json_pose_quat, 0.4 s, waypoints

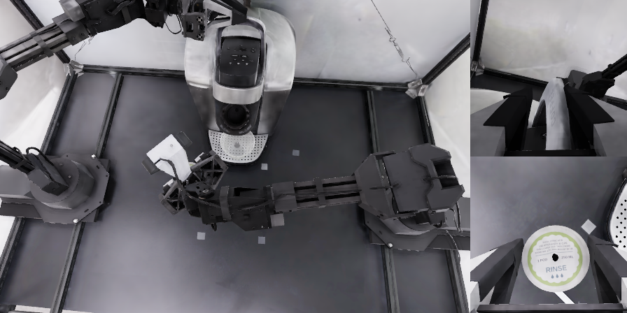R 26 104 177, 52 39 -76, 70 -70 12, 49. L 270 4 401, -4 -100 -6, -96 2 29, 24. Camera -160 -18 786, 36 3 -93, 7 -100 0
{"right": {"position": [0.026, 0.104, 0.177], "rotation": [0.077, -0.860, -0.377, -0.336], "gripper": 0.049}, "left": {"position": [0.270, 0.004, 0.401], "rotation": [0.560, 0.576, -0.442, 0.398], "gripper": 0.024}}

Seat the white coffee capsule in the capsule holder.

{"right": {"position": [0.032, 0.037, 0.257], "rotation": [0.017, -0.860, -0.200, -0.469], "gripper": 0.042}}
